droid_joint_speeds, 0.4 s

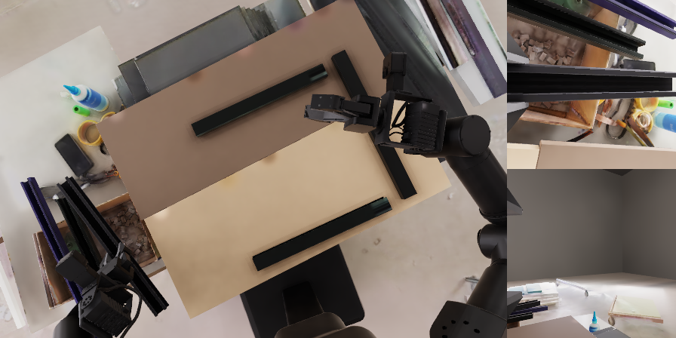R joints -22 -56 16 -104 -162 38 -18, 499 -163 304, 50 87 0, 0 0 -100, 74. L joints 24 56 26 -127 123 54 75, 354 401 73, 47 15 -87, 31 -95 0, 37. Camera 396 -24 919, 5 1 -100, -35 -94 -3

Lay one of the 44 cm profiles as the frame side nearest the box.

[0.00, 0.00, 0.00, 0.00, 0.00, 0.00, 0.00, 0.30, -0.10, -0.09, -0.09, 0.04, 0.04, -0.09, -0.13, 1.00]
